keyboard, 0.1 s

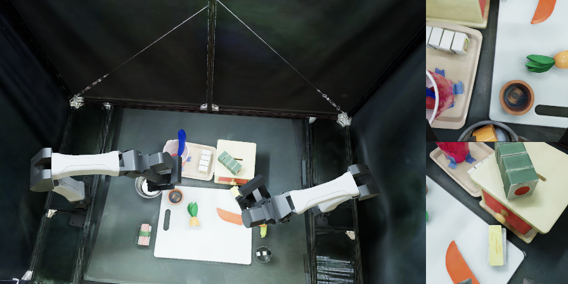R 164 1214 252, -38 76 53, 82 0 57, 64. L -166 1208 329, 43 90 1, 1 1 -100, 52. Camera 1324, 2 93 38, 100 -2 0

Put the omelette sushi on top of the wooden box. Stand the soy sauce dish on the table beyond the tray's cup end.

R> f3 w1 L> d1 f2
